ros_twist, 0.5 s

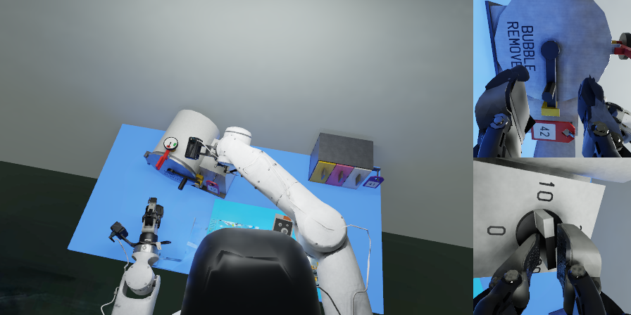R 617 79 193, 42 24 -88, 91 -16 39, 14. L 442 292 133, 100 5 -8, 9 -5 100, 39. Camera 64 4 1167, 48 2 -87, 5 -100 1

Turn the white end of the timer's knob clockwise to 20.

right_twist: {linear: {x: 0.000, y: 0.000, z: 0.001}, angular: {x: 0.51, y: 0.29, z: -0.94}}
right_gripper: {position: 0.012}
left_twist: {linear: {x: 0.000, y: 0.000, z: 0.000}, angular: {x: 0.00, y: 0.00, z: 0.00}}
left_gripper: {position: 0.040}
